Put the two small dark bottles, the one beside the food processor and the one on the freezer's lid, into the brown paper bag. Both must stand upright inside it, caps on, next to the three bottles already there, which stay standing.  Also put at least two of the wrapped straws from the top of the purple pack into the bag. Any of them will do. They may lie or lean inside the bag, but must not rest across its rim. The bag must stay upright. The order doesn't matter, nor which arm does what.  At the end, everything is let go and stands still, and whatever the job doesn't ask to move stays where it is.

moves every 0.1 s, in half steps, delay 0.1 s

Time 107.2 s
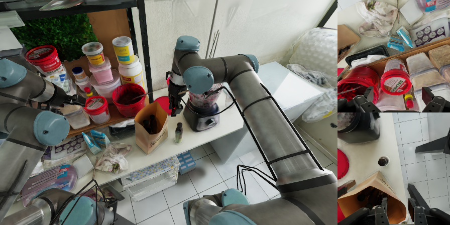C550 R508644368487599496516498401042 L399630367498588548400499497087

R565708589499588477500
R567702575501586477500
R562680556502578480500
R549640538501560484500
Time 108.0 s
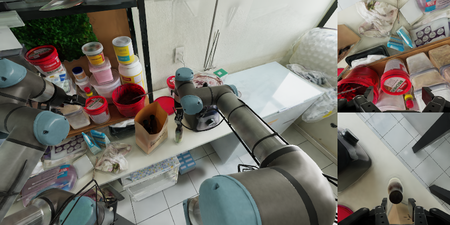C550 R519679382500600500464500407042 L399630367498588548400499497087

R504510501
R504506501
R502504501
hold
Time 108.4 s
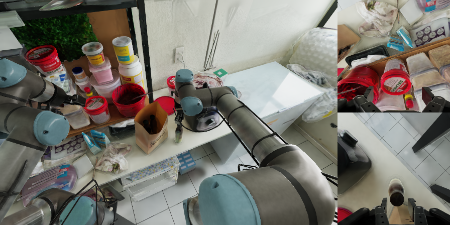C550 R519680382500600500463500407042 L399630367498588548400499497087

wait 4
R500510500
R498518499
R498528499
R498532499
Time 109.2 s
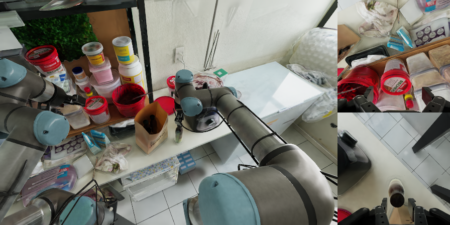C550 R519681382500600500463500407042 L399630367498588548400499497087

R498530499
R498528499500500500505
R498526499500500500505
R498526499500500500505
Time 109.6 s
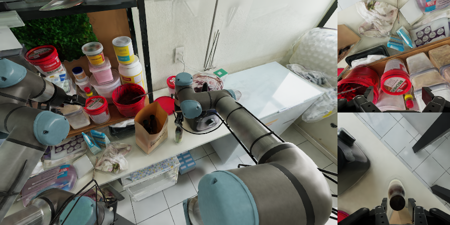C550 R519685382500600500463500407042 L399630367498588548400499497087

R498524499500500500505
R498522501
R499520502
R499518502
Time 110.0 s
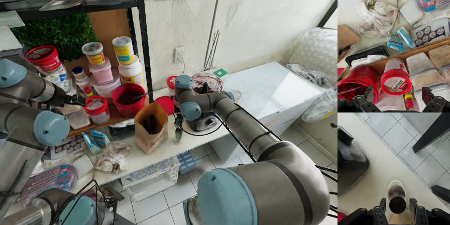C550 R519688382500600500463500407047 L399630367498588548400499497087

R500516500
R500514500
R500510500
R500508500500500500460
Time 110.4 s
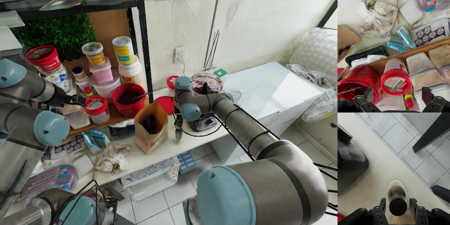C550 R519689382500600500463500407047 L399630367498588548400499497087

R500504500500500500460
R498502499500500500460
hold
R500500500500500500463
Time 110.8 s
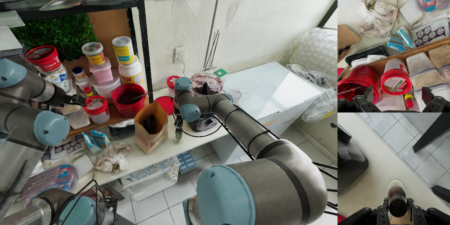C550 R519690382500600500463500407032 L399630367498588548400499497087

R500500500500500500468
R500500500500500500468
R500500500500500500468
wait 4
R500488500
R500476500
R500476500
